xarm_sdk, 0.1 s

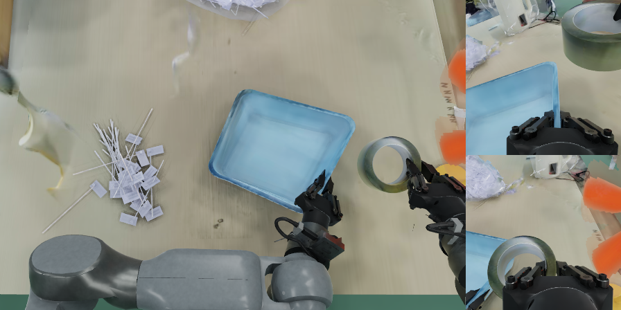R 449 -328 177, 73 0 -68, 0 -100 0, 19. L 448 -191 71, 77 -32 -55, -50 -83 -22, 11. Camera 296 3 853, 24 0 -97, 0 -100 -1
right.set_servo_cartesian([449.3, -328.0, 177.2, 180.0, -47.0, -0.1])
right.set_gripper_position(177)
left.set_servo_cartesian([448.2, -190.7, 71.0, -157.7, -53.6, -49.4])
left.set_gripper_position(101)

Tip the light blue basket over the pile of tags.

right.set_servo_cartesian([449.1, -328.0, 177.1, 180.1, -46.9, -0.1])
right.set_gripper_position(0)
left.set_servo_cartesian([449.6, -191.7, 68.6, -156.8, -53.9, -50.1])
left.set_gripper_position(0)
